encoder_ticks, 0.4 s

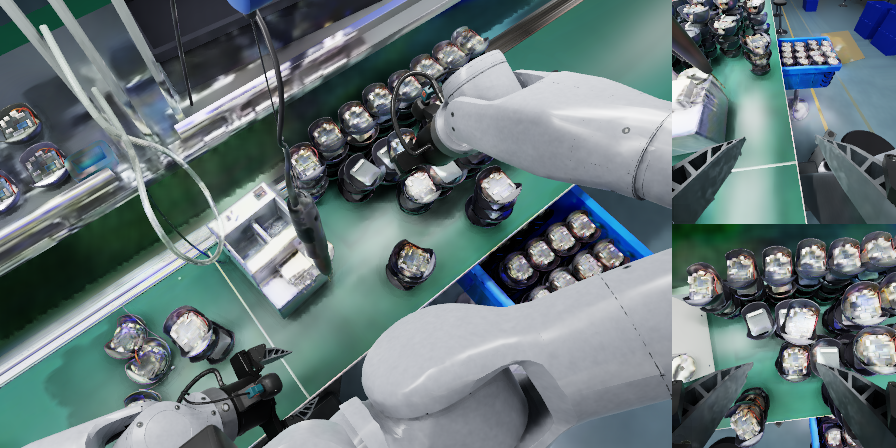R joints -60 35 34 -119 117 41 -7, 278 -469 196, 30 -5 -95, -13 -99 1, 73. L joints 17 -49 28 -138 -60 30 12, 125 -91 107, -6 -70 -71, -100 9 0, 81. Camera 45 -114 841, 32 -24 -92, -61 -79 -1
1365,2451,2431,689,3377,2512,1968,73,2243,1492,2364,473,1370,2391,2181,81

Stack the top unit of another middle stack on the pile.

1297,2321,2563,827,3589,2546,1738,73,2243,1492,2364,473,1370,2391,2181,83
